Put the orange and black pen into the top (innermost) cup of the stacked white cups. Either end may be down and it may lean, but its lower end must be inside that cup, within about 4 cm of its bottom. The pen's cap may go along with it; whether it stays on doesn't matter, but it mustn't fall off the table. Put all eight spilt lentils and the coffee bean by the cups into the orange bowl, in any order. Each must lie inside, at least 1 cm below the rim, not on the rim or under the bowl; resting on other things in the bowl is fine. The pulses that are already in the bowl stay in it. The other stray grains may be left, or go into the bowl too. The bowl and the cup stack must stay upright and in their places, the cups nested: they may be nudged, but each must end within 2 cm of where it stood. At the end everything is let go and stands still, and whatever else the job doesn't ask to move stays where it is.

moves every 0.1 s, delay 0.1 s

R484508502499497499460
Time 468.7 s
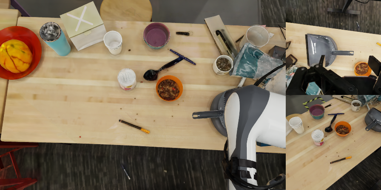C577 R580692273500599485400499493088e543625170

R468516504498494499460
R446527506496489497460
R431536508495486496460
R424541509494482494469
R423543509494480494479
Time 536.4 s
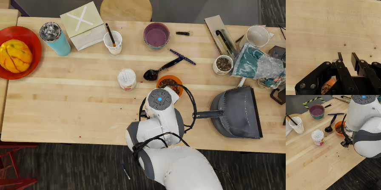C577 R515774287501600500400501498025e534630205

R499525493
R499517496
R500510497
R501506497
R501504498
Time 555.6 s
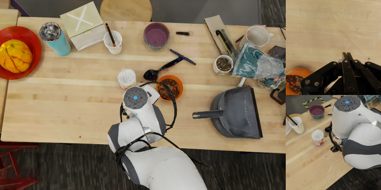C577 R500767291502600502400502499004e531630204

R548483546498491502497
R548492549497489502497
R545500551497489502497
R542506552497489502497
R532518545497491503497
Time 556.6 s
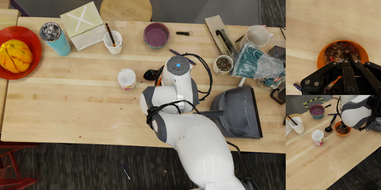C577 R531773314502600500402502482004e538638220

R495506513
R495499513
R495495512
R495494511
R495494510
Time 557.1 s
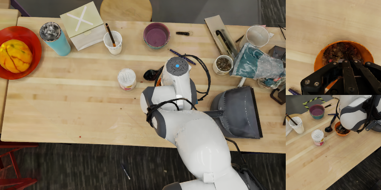C577 R530778315502600499402502482004e537640224

R495495510
R496496508
R496498505
R496500501
R497500499
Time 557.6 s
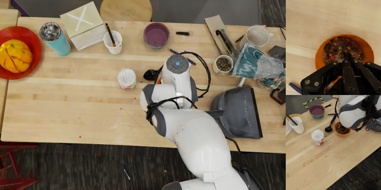C577 R530776318501600501402501481004e537640224

R497500498
R498499498
hold
hold
hold
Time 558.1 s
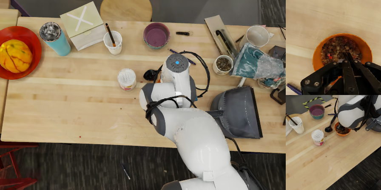C577 R529776318500600500402500481004e537641225

hold
R500490499500500500521
R499481499500500500521
R487466496500500500518
R476453493501500500508
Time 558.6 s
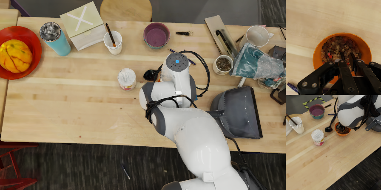C577 R529776318500600499402500481016e537641224

R458457488
R446466484
R438483480
R437496478
R444516479
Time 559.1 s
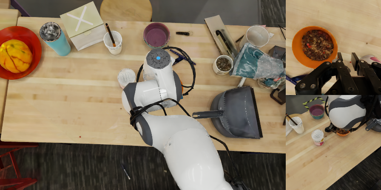C577 R510762316499600500402499479025e533636217

R452530481
R469543488501503499500
R483551495502502498500
R495548500502502498500
R502542502503502498500
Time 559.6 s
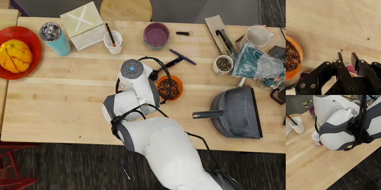C577 R492773309499600498402498479025e528639221

R503528503503502498500
R504518504503501498500
R504510505503501498500
R504506506504501498500
R504505506504501498500
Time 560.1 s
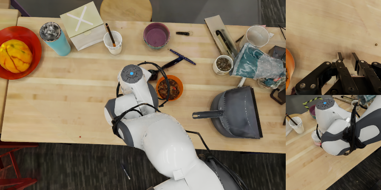C577 R492782308499600497402498480025e526643226

R504505506503501498500
R505505505503501498500
R504505505503501498500
R504505505503501498500
R504505506503501498500
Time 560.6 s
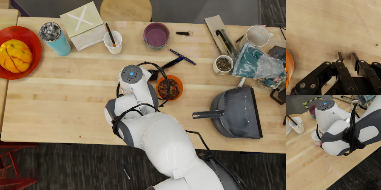C577 R492783308499600497402498480025e526644226

R504504506504501498500
R504503506504501498500
R504502506503502498500
R505502505503502498500
R504502504503501499500
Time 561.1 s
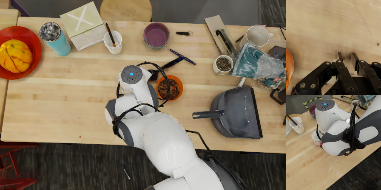C577 R492783309499600498402499480025e526644226

R502502502
hold
R501501498
R501501497
R501501497
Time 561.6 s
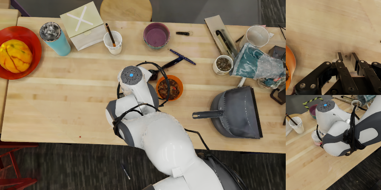C577 R493784311500600501402500481025e526644227

R501501497
R501501497
R501500497
R501500497
R501500497
R501500497
R501500498499500500476
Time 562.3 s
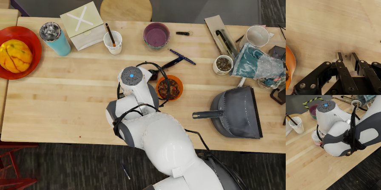C577 R493784311500600501402500481025e526644227

R500500499499500499476
R500500499499500500480
R501501500499500500490
R502488501
R502476501
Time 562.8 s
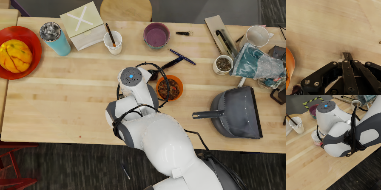C577 R492784310500600501402500480004e526644226

R506454502
R509433503
R526429507500502500497
R542433509500503501497
R558454510499505502497
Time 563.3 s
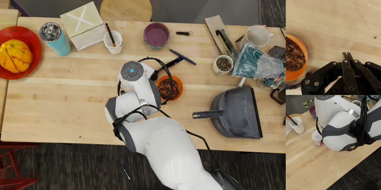C577 R497770311502600501402502482004e529639220

R567473510499507503497
R570490511499508503497
R568498512499509503497
R554511511499508503497
R541522512500506503497
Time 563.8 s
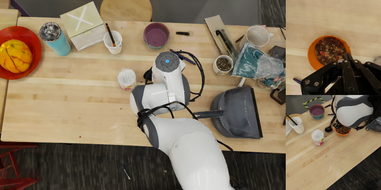C577 R522763314502600500400502493004e535635215

R522531512501503503497
R509536512501501503497
R500530512501500503497
R497521512501499503497
R497509513502499503497
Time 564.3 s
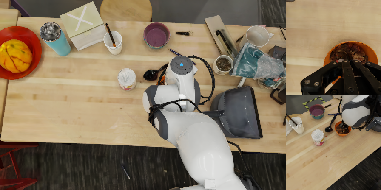C577 R534775314502600499400502499004e537638221

R497501514502499503497
R497496514502499503497
R497495513502499503497
R497495513502499503497
R497495513502499503497
